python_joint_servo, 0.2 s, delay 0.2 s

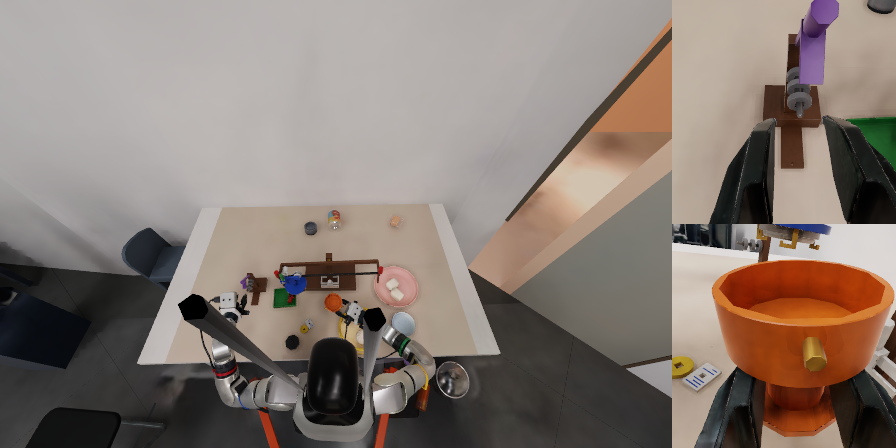R joints -42 -52 56 -7 45 -14 15, 301 17 114, 42 90 -9, 89 -39 22, 32. L joints -4 56 47 -14 -47 66 -17, 305 368 159, 89 3 -44, 6 -100 4, 27. Camera -71 -6 1077, 63 2 -78, 3 -100 0
right.servo_j([-0.735, -0.904, 0.983, -0.123, 0.787, -0.237, 0.268])
right.gripper.move(0.032)
left.servo_j([-0.073, 0.979, 0.824, -0.249, -0.829, 1.157, -0.300])
left.gripper.move(0.027)

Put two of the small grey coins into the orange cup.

right.servo_j([-0.740, -0.890, 0.989, -0.104, 0.737, -0.254, 0.246])
right.gripper.move(0.000)
left.servo_j([0.067, 0.719, 0.769, -0.245, -0.649, 0.728, -0.390])
left.gripper.move(0.032)
